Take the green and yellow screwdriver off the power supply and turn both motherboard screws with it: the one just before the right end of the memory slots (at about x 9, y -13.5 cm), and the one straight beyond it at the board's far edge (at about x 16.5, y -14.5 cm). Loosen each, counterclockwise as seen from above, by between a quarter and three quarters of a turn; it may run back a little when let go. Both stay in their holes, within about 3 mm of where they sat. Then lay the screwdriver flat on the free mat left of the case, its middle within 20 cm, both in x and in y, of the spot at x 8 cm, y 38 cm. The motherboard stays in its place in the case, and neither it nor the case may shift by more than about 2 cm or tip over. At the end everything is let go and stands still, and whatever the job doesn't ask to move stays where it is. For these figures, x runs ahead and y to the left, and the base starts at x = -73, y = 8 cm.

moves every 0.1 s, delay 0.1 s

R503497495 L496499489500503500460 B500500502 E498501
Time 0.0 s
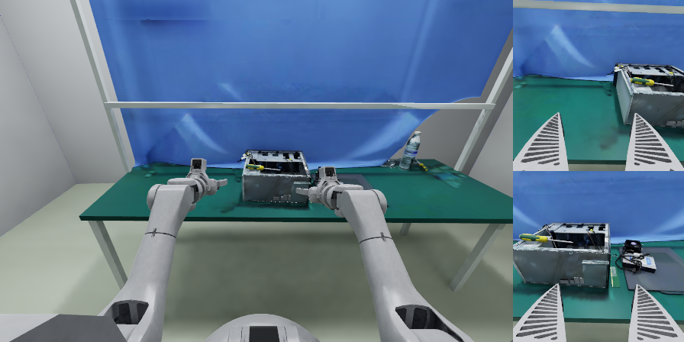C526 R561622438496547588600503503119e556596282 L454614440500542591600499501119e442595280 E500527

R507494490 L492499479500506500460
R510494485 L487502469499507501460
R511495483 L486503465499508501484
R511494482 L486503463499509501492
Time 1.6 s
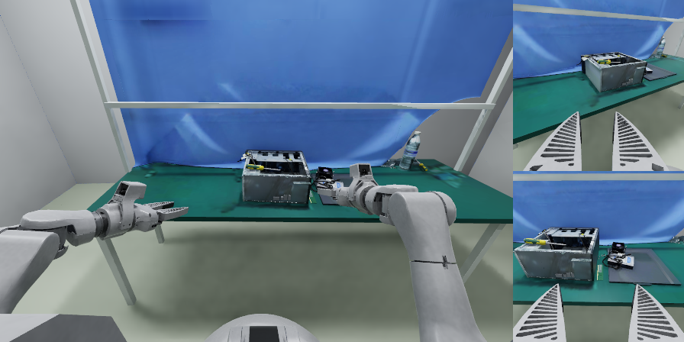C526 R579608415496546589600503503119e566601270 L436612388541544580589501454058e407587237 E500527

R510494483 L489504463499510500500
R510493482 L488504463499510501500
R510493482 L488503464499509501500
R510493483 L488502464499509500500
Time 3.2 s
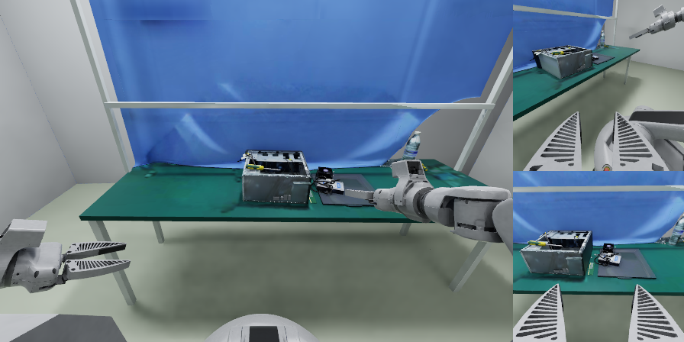C526 R593596394496546589600503503119e590601259 L420612340570546554561500421058e392559215 E500527

R503500494e515496491 L497499491e491478500
R503500495e517495490 L497499493500502500500e489473500
R507500496 L497504491
R504500496 L497502492500502501500
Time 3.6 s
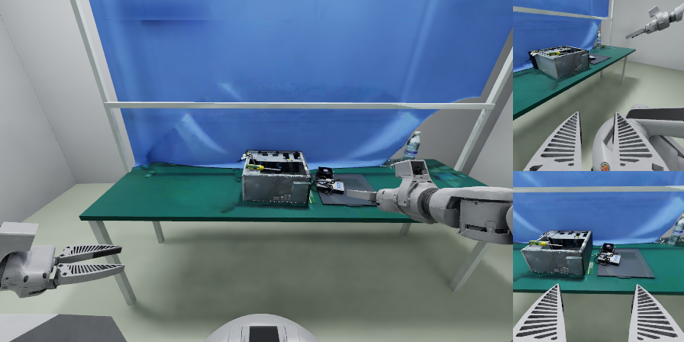C526 R594595392496546589600503503119e595599257 L419612337572547552558500419058e389552215 E500527

R503500496 L498499493e494483502
R502500496e517494490 L498499495e493478504
R500501497e516494490 L499503495
R505502499 L499502497
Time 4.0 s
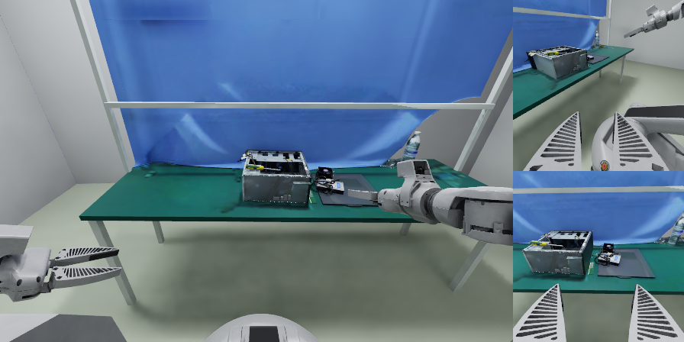C526 R594595391495546589600503504119e597599255 L418612335572546551557501418058e388548215 E500527

R502502499
hold
hold
hold
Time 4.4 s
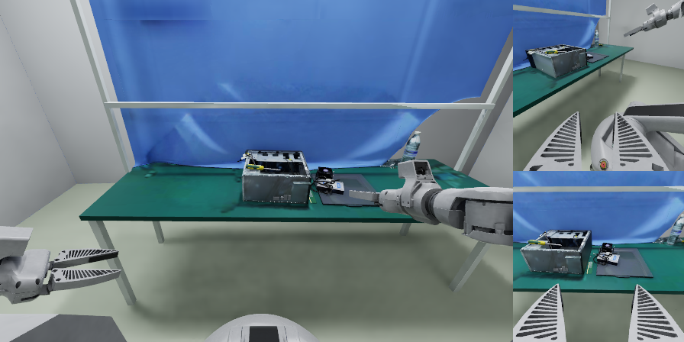C526 R595595391496547588600503503119e599598255 L418612335572547551557501418058e387547216 E500527

hold
B505499497
B510499495
B515499492
B519498492
B521498491
B522497491
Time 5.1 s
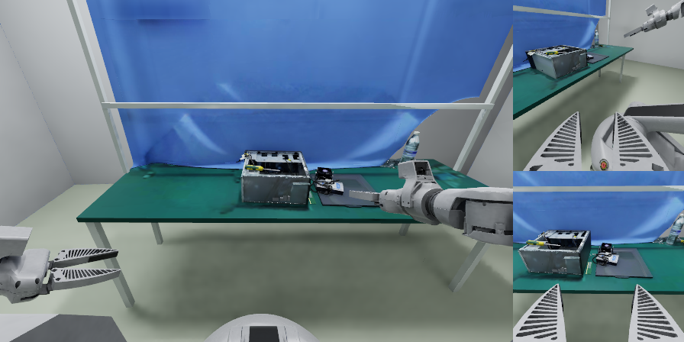C526 R594591394498547588600503501119e595594257 L416608341574546549555501417058e382543223 E500527

B522497491
B522497491
B522497491
B522497491
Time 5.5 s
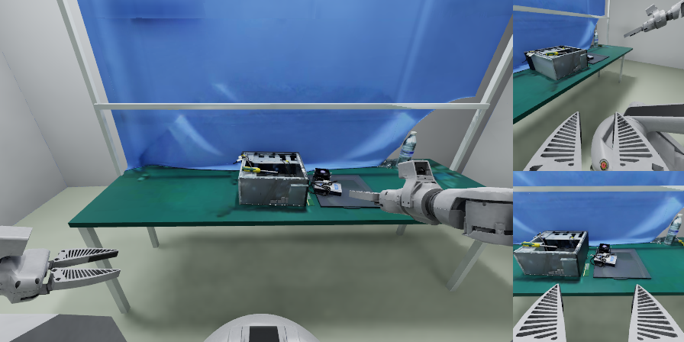C527 R593592392498547588600503501119e594595255 L414609339574546549555501417058e381544221 E500527

B522496491
B522496491
B522496491
B522496491
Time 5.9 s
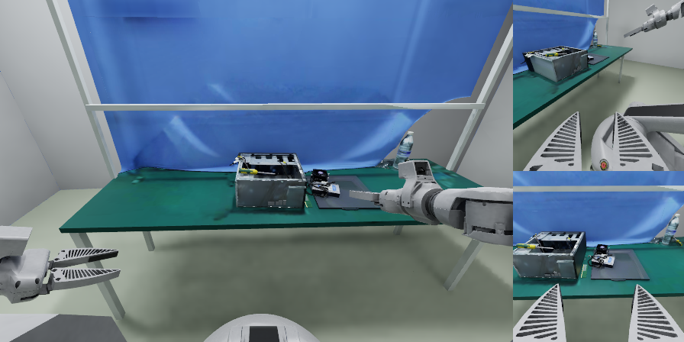C526 R594591393499547588600503500119e594594256 L415608342574546549555501416058e381543224 E500527

B522497491
B522497491
B522497491
B522497491
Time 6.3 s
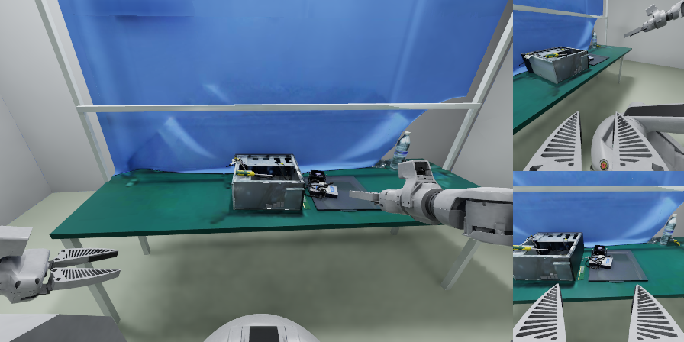C526 R592590395496547588600503503119e596593258 L415607339573546551557501418058e384542220 E500527

B522496491
B523496491
B523496491
B523496491
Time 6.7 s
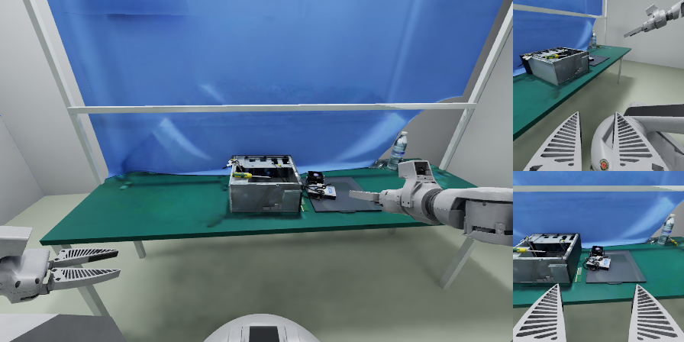C527 R594593394498547588600503501119e594595257 L415609341574546549555501417058e382544223 E500527

B523497490
B522497491
B522497490
B522497491
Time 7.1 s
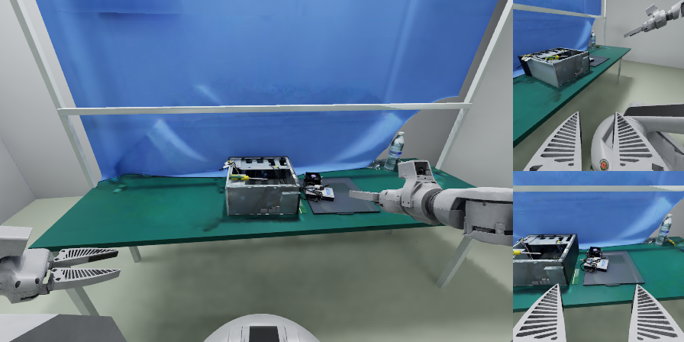C527 R592593394498547588600503501119e593596257 L414609342574546549555501417058e380545223 E500527

B522497491
B522497491
B522496491
B522496491
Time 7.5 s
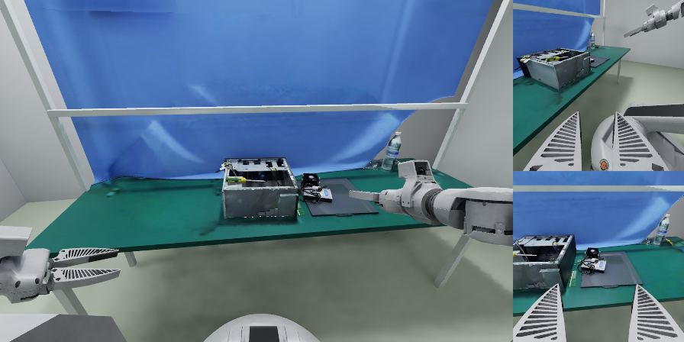C527 R594595395498547588600503501119e595598258 L416612342573546550556501417058e383547223 E500527

B523496491
B523497491
B523497491
B523497491
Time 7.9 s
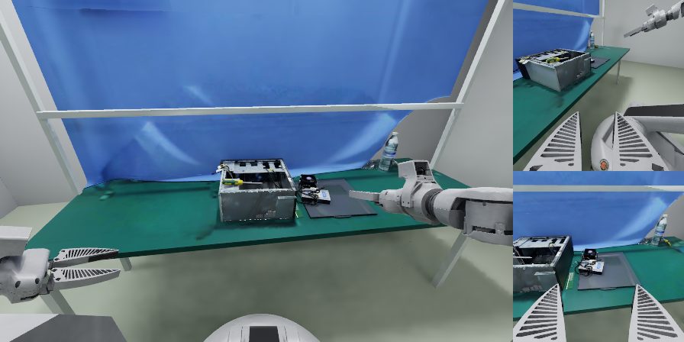C527 R593592392498547588600503501119e593595255 L414609340574546549555501417058e381544222 E500527

B522497491
B522497491
B522497491
B522496490
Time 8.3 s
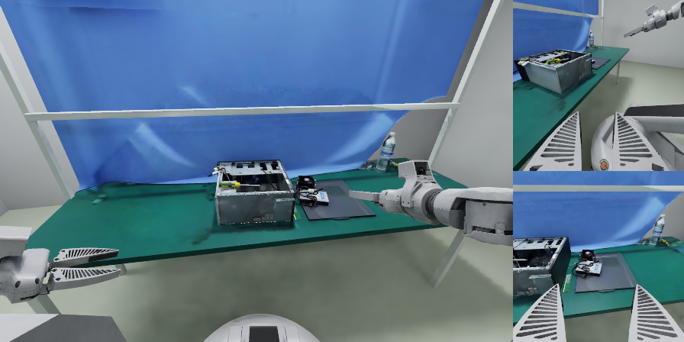C527 R592592392498547588600503500119e592595255 L413609340574546549555501416058e380544222 E500527

B522496490
B523496490
B523497491
B523497491
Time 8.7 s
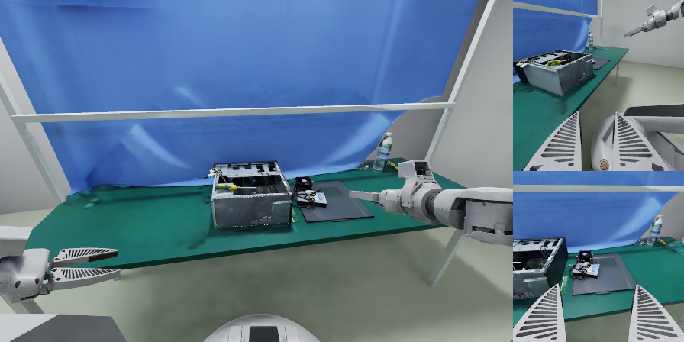C527 R592596392499547588600503500119e591599255 L413613342574546548554501416058e378548223 E500527

B523497491
B522497491
B522497491
B522497491
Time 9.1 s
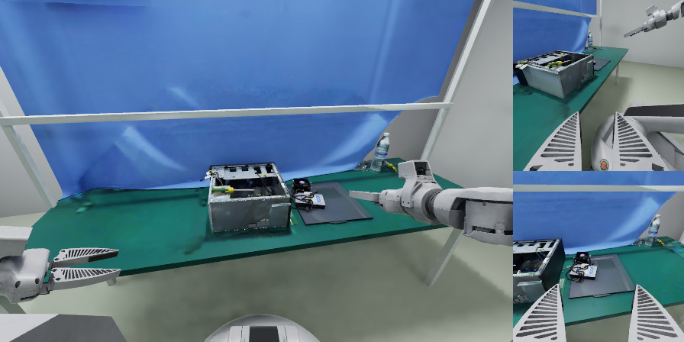C527 R593594393498547588600503501119e594597256 L415611340573546549555501417058e382546221 E500527

B522497491
B523497491
B523497491
B523497491
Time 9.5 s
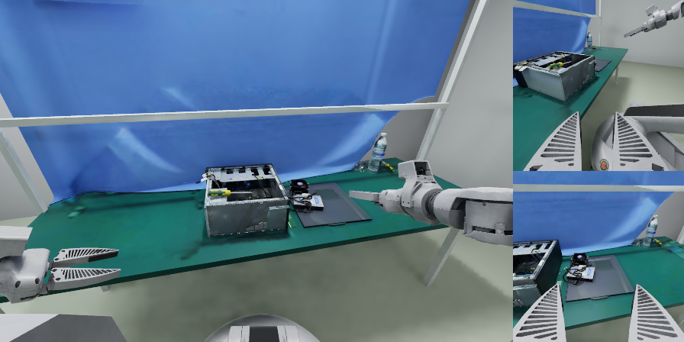C527 R593593393497547588600503501119e594596256 L414610339573546550556501417058e382545221 E500527

B523497491
B522496491
B522496491
B522496491
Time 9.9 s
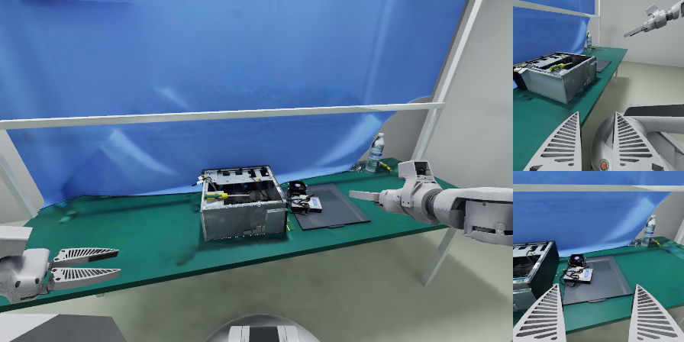C527 R593595394497547588600503501119e594597257 L415611340573546550556501417058e382546222 E500527

B522497490
B523497490
B523497490
B523497491
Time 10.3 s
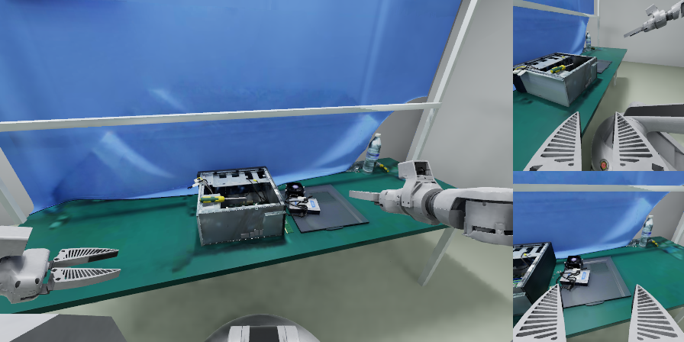C527 R593594392499547588600503500119e592597255 L414611341574546549555501416058e380546222 E500527

B523497491
B522497491
B522497491
B522497491
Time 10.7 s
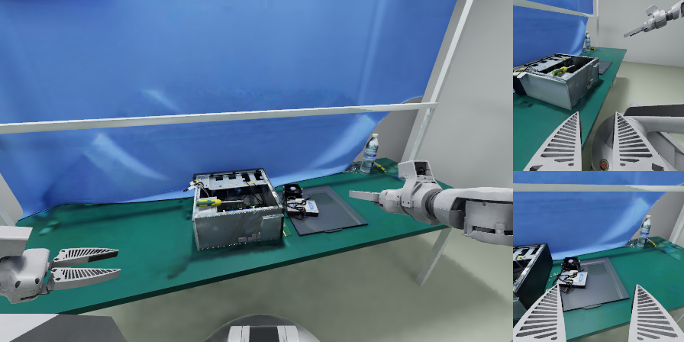C527 R593588390498547588600503501119e594591252 L415605337574546549555501417058e381540219 E500527

B522497491
B523497491
B523497491
B523497491
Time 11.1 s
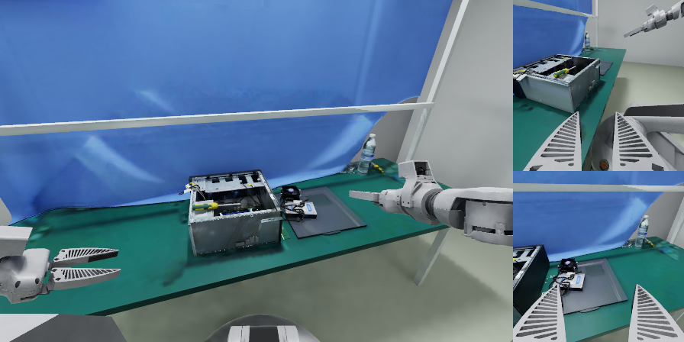C527 R594592395498547588600503501119e595595258 L416609342573546549555501417058e383544223 E500527

B523497491
B523497491
B523497491
B522497491
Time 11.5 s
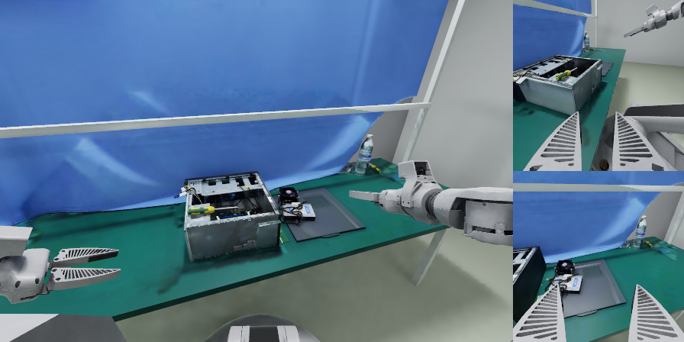C527 R596590392498547588600503501119e597593255 L417607339573546549556501417058e384542220 E500527

B522497491
B522497491
B522497491
B523497491
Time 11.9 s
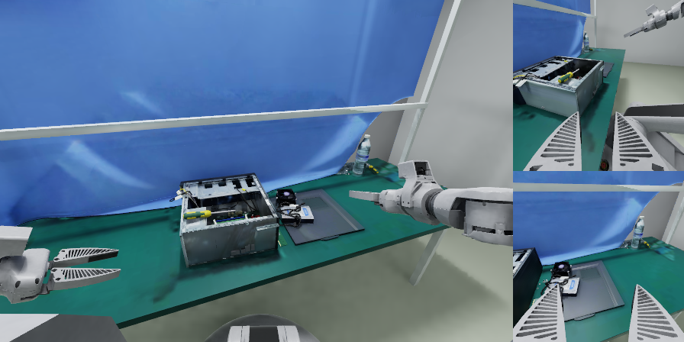C527 R592591393497547588600503502119e594594255 L414608338573546550556501417058e382543219 E500527

B523497491
B523497491
B523497491
B523497491
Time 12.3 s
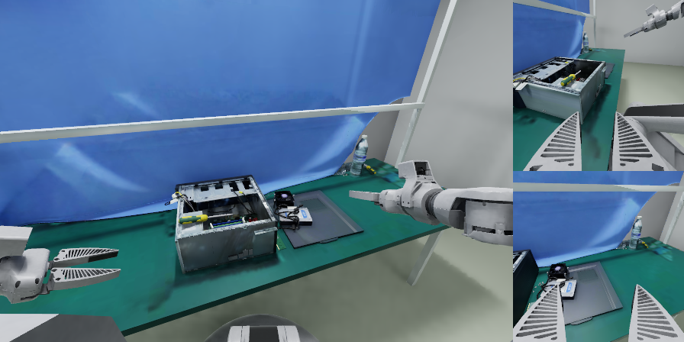C527 R593591393498547588600503501119e594593256 L414607340574546549555501417058e381542222 E500527

B523497490
B523497491
B522497491
B522497491
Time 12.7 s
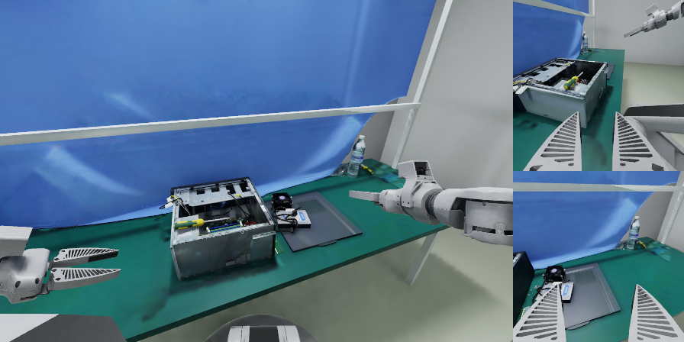C528 R594592393497547588600503501119e595595256 L415609340573546550556501417058e383544221 E500527

B522497491
B522497491
B523497491
B523497491
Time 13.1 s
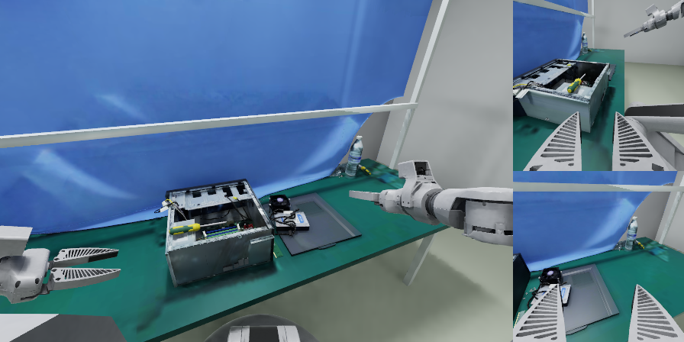C527 R593594392498547588600503501119e594596255 L414610339573546549556501417058e381546221 E500527

B523497490
B523498491
B523498491
B523498491
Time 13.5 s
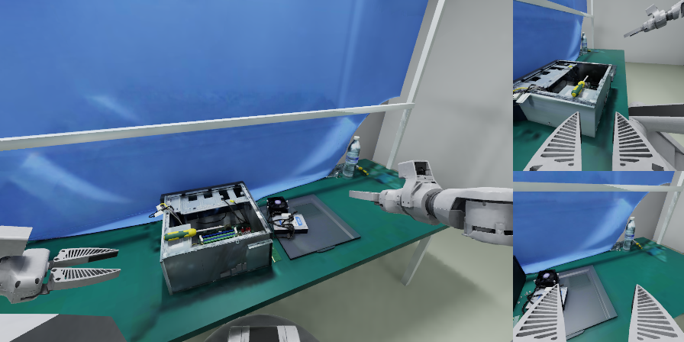C527 R592597395499547588600503500119e591600258 L413614344574546549555501416058e379549226 E500527

B523497491
B523497490
B523497491
B523497491
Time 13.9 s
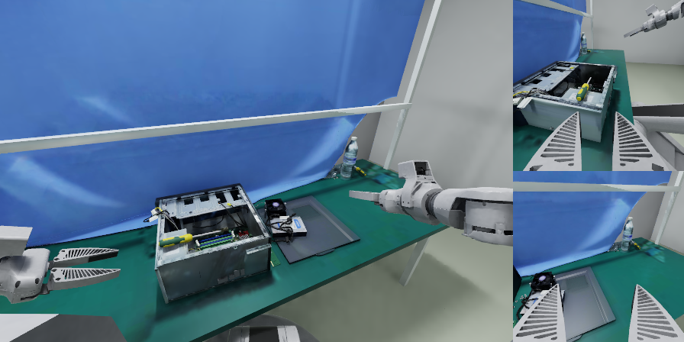C527 R593593394498547588600503501119e593595257 L414609342574546549555501417058e381545223 E500527

B522497491
B522497491
B522497491
B523497491
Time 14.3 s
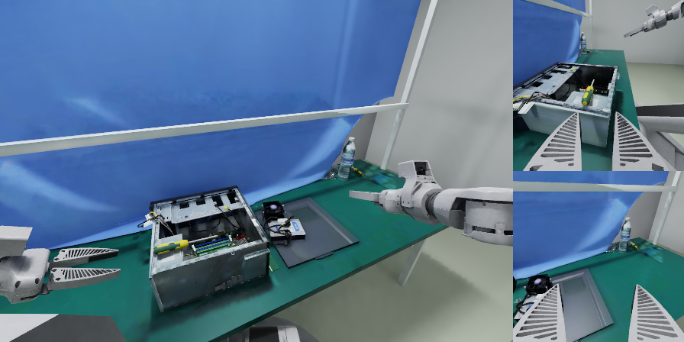C527 R596590393498547588600503501119e597593256 L417607340574546549555501417058e384542222 E500527

B523498491
B523498491
B523498490
B518498493
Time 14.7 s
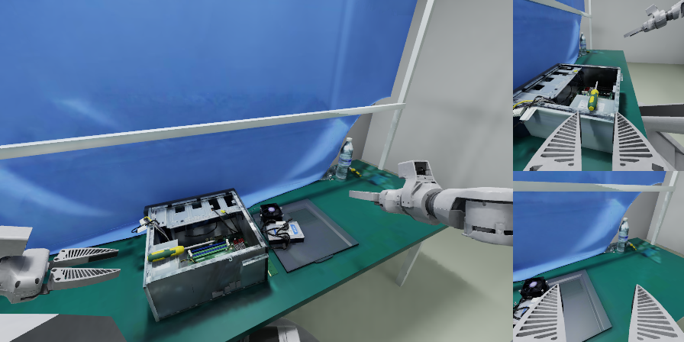C527 R593589393497547588600503501119e595592255 L415606339573546550556501417058e383541220 E500527

B513498496
B508498498
hold
hold
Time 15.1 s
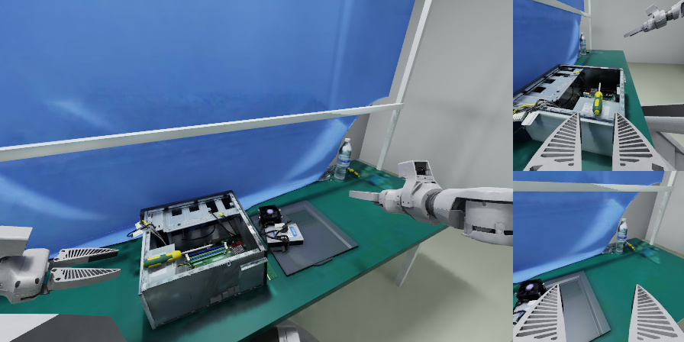C527 R593591387498547588600503501119e595593250 L415607334573546550556501417058e382543215 E500527

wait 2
L508505505500502499500
L516510511500503499500
L521512517501504499500e493493525
L522511518501504499500e492490527
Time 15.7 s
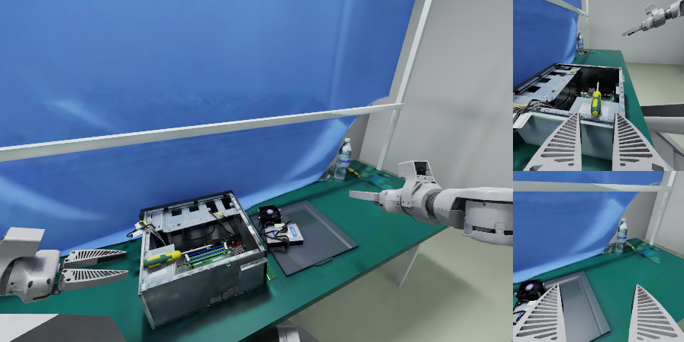C527 R593591387498547588600503501119e595593250 L421611337576545547553499415058e381543220 E500527

L515509512
L513506511
L513507510
L513505508e497494513
